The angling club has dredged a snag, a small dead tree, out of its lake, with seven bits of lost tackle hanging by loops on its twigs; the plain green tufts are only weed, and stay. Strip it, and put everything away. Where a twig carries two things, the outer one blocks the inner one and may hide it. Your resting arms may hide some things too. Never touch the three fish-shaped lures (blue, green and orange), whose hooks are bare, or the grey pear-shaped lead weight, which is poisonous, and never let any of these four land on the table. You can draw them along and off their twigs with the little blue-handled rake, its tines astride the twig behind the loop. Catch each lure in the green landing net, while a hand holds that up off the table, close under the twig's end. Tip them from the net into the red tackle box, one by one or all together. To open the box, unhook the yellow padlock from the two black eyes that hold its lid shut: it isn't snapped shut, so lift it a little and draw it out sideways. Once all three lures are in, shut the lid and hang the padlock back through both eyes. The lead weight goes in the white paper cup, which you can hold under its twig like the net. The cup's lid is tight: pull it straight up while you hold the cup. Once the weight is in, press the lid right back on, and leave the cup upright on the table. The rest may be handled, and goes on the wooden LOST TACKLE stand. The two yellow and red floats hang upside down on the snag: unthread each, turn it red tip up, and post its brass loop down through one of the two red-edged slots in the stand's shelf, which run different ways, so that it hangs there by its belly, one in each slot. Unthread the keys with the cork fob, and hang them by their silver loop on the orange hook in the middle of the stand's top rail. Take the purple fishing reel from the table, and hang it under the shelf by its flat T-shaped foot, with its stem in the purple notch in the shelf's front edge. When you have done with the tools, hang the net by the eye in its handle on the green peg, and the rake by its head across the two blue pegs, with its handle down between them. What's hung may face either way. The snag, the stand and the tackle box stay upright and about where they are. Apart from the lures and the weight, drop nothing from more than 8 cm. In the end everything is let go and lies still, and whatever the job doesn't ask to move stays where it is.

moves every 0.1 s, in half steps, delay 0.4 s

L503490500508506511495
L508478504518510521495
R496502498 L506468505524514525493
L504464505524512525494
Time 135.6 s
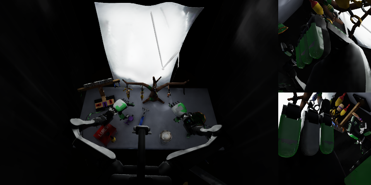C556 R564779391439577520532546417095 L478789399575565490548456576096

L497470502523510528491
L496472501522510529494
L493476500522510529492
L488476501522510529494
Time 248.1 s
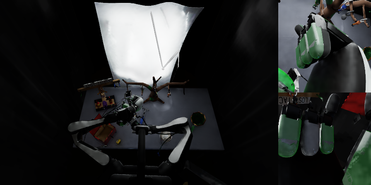C556 R455782378412544485540555427044 L479755403448568551585533542068

R578526511489504498509
R578524511490504497513
R581524511492504496512
R580522510494504495510
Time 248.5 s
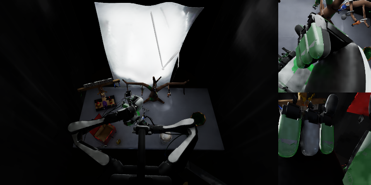C556 R469787381410541482538548421052 L479755403448568551585533542068

R580522510495504494513 L521514484502508493500
R580520510495504494511 L544528469504518489500
R581520511494504492509 L556538458506524488500
R584520512494504492512 L554538452504526489500
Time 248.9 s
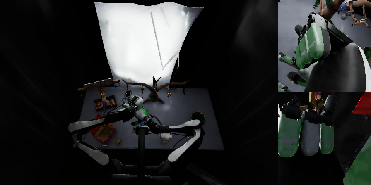C556 R483791383410539481536543417060 L479755403448568551585533542068

R587520512496506491511 L550534450504526492500
R587520512497506490509 L547532450503526490500
R587518509497506490513 L547530450501526492500
R587514509499504488512 L544528449500526493500
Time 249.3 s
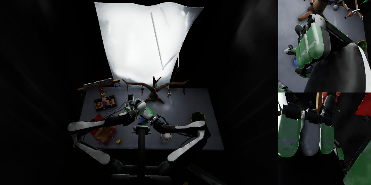C556 R496794384410540480536538415068 L487760398458570558590526534068

R586514508499504488509 L542526449500526493500
R586512505499504488512 L542524449500526493500
R588512501496504488511 L542522449500526493500
R587512499498504487509 L540520450498526494500
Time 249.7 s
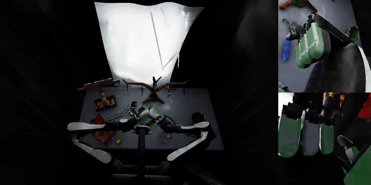C556 R510798384412543481536533413076 L496765389473572564596519519068

R588510497498504487509 L540518453499528496500
R586508491496504488508 L540516453498528494500
R583508487494502489507 L541516454496528495500
R582506479492502489506 L540514457496528495500
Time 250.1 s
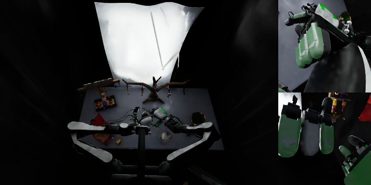C556 R525800384415548480536528411084 L504770380488573567599514503069

R581506474492502489505 L540516457495526494500
R578504471492502489500 L538514461496526495500
R571502461488502491500 L536512465498528497500
R565498453485504494500 L538514467495528496500
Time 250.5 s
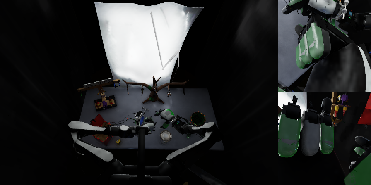C556 R539802381417552479536522409088 L511772372502574567598511485069

R560498450484504495500 L536514468496526498500
R547494440480506500500 L538510471497528500500
R534492429476508505500 L540508473498532501500
R525492434478508504500 L539502478504530499500
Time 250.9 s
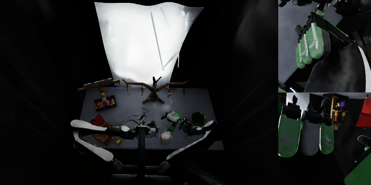C556 R553803374420554476536513408089 L518775364517575564594506468069

R511492432476510505500 L539506476500530500500
R497490427474516509500 L540510470496534501500
R491494444480512507500 L532504479497526500500
R491498472491504504500 L529504478496528501500
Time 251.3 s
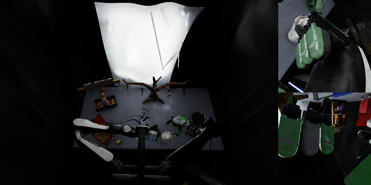C556 R562803363418550472532500405089 L525778359528577557587504451069

R495496494 L534506475495534504500
L535506474495538506500
L534502475495538506500
L524498482498526504500
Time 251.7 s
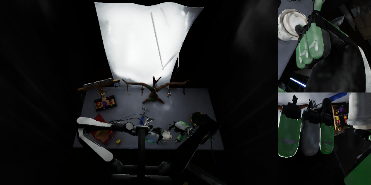C556 R562802352414543472526488404089 L531779354538579549577503436069

L518498484498524504500
L517498482496524505500
L515498484496524505500
L513498490498516504500
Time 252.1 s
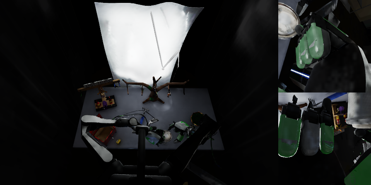C556 R562802352414543472526488404089 L536780350544582537560503420069

L510500490498514504500
L513502490498516504500
L513504488498520507500
L514504489498520507500
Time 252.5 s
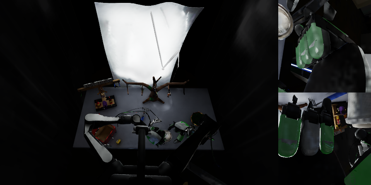C556 R562802352414543472525488404089 L539780347546584528549503413069

L511500492500512503500
L505500496
hold
hold
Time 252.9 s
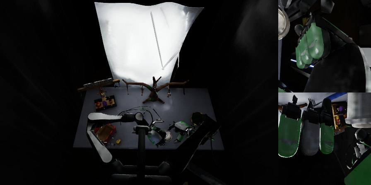C556 R562802352414543472525488404089 L540781345545587522539503408069

hold
R478508494 L511510504
R462516489 L519518508
R460514487 L518518507
R465514486 L519520506
R469514488 L519518506
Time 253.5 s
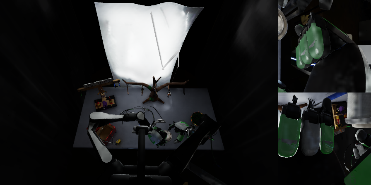C556 R562802352414543472525488404089 L542781345545587520536503407069

R470512490 L519518506
R478510491 L514514502
R482508493 L507508500
R484510495
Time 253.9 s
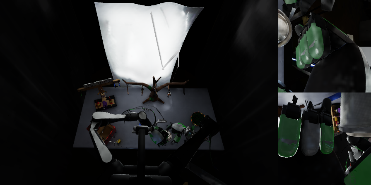C556 R556804350414544472525488404089 L545784347545587520536503407069

R482510493
R482510493
R482508493
R486506495
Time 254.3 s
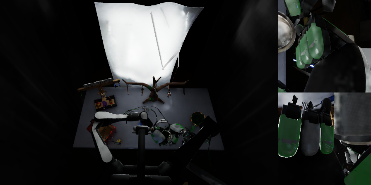C556 R553805349414543472525488404089 L547786347545587520535503407069

R492504496
R496504498
hold
hold
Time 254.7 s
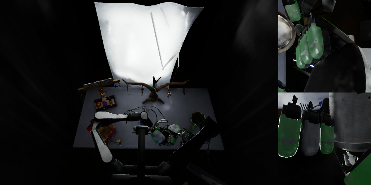C556 R550807349414543472525488404089 L547786347545587520535503407069

hold
R497502500500500500460
R497502500500500500460
R500500500500500500460
R499500498500500500460
R499500498500500500460
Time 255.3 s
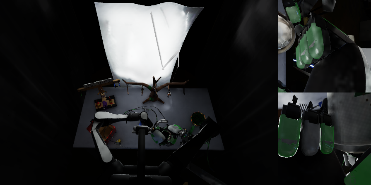C556 R549807348414543472525488404086 L547786347545587520535503407069

R500500500500500500460
R500500500500500500460
hold
hold
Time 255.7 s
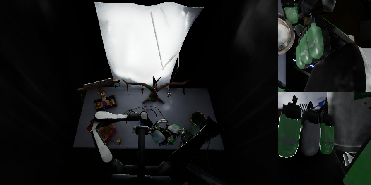C556 R549807348414543473525488404068 L547786347545587520535503407069

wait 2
L498508501
L498516504
L496520505
L495516504
L497514502
L496516501
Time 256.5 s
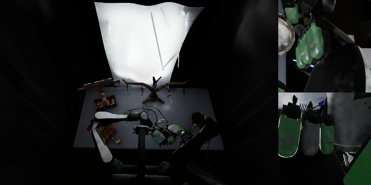C556 R549807348414543473525488404068 L547787347545587520535504406069

L494520502501500504500
L493518500
L493516500
L493516500
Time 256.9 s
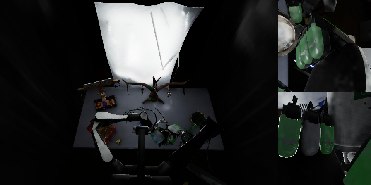C556 R549807348414543473525488404068 L547789348546586520535503407069

L493516500
L493516500
L493516500
L493516500
L493516500
L493516500501500504460
L493516500501500504460
L493516500501500504460
L493516500504500505460
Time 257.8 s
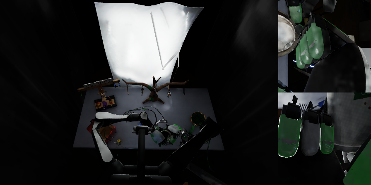C556 R549807348414543472525488404067 L547789348546586520535502407069

L493516500504500505460
L493516500501500504460
L493516500
L493516500
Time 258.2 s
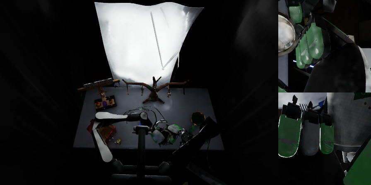C556 R549807348414543473525488404067 L547789348546586520535502407063

L493516500
L493516500
L493516500
L493516500
L493516500
L493516500
R500504497 L494508499
R504506495498500497490 L494502499
R504508495 L494498499
R504510492495498496490 L497492500
R504510492495498496490 L497486500
R505510494 L500482500503502498490
R505510494 L501478502
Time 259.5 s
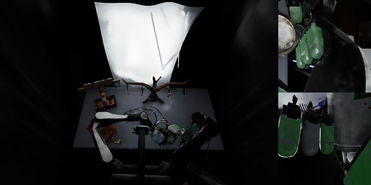C556 R549807348414543473525489404067 L547789348545587520536502407063

R506510495 L501474502
R508510494 L503466500
R510512493496500495490 L503462500
R511514492495500494490 L506460501
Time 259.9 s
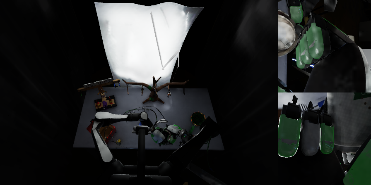C556 R549807348414543472526488404067 L546789348543588520536503407062

R513516490494500492490 L507464500500502493490
R514518489496500491490 L507462500500500493490
R517520490496500491490 L509458498500500493490
R517520490494498489490 L510454500500502493490
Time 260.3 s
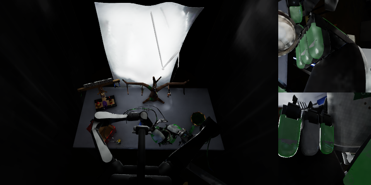C556 R548806349413541472526490404067 L545787348542588521536505407062

R511514492495498494490 L507462500
R509510496 L504474502499500496460
R509510496 L501486502500500497469
R509510496 L500492500499500498481
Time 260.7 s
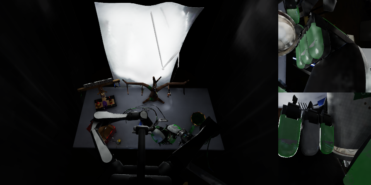C556 R548807348414542473525488404067 L546784348543588521536504407057

R500500500500500500490 L500500500500500500493
hold
hold
L502494499
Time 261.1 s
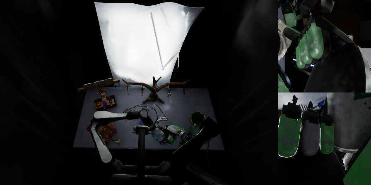C556 R548807348414542472525488404067 L547780349545587521536504407005

L500494500
L492496503498500497530
L488496507496500495530
L481498512494500495540
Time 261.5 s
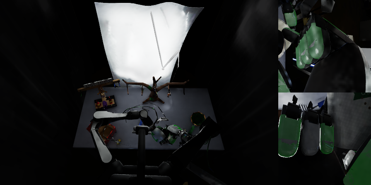C556 R548807348414542472525488404067 L546781348544587521535504407000

L480500513494500495540
L479504516495498496540
L482506513495498496537
L487506510496498498527
L489506508496498498529
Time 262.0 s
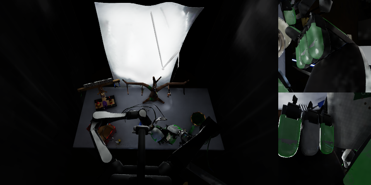C556 R548807348414542472525488404067 L545781349547586518534501406026

L489506508496498495523
L486508508496500495517
L489506508496500498511
L494500505497498500507
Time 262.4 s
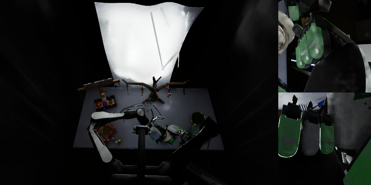C556 R548807348414542472525488404067 L542782351549586517535498406060

L500496503500498500506
L500494500500500500505
L501494502
L501494502
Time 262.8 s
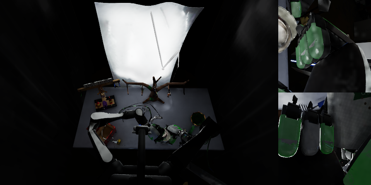C556 R548807348414542472525488404067 L540784352550585515534496406075

L501494502
L500494500
L502494499
L502496499
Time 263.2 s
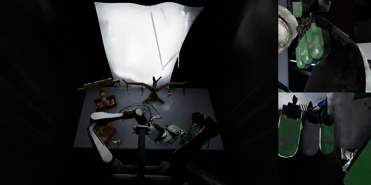C556 R548807348414542472525488404067 L540784352550585515535496406076

L501496502
L501496502
L501496502
L502496499
L502496499
L502496499
L500496500
L501496502
L501496502
L502496499
L502496499
L502496499
L501496502
L501496502
L500496500
L502496499
L503500500
L504506505
L505510506
L505514504501498502500
L506512501
L503508498
L502508499
L501508502
L503504500
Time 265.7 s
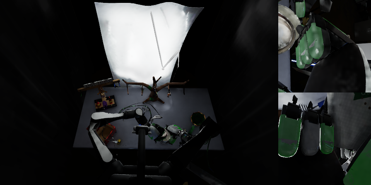C556 R549807348414542472525488404067 L540786353550585516535497407076

hold
hold
hold
hold
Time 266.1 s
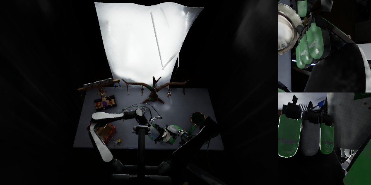C556 R549807348414542472525488404067 L540788353549586516536497407076

L500500500500500500496
L500502500
L500504500
L500504500
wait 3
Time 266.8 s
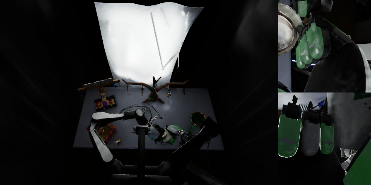C556 R549807348414542472525488404067 L540788353549586516536497407076

hold
L503502500
L504502502
L506502501
L506502501
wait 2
